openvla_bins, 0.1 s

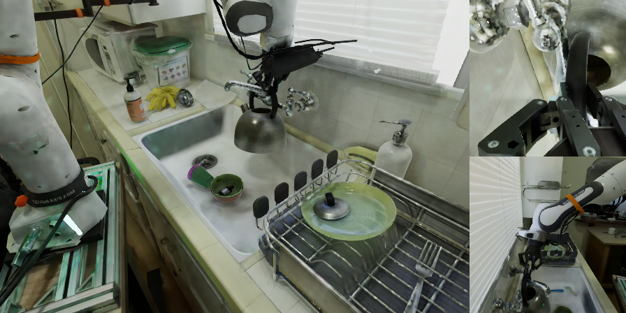R 121 -221 861, 5 52 85, -90 39 -18, 23. Camera 682, -5 -81 -58

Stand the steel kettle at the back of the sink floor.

123 125 123 128 128 128 0
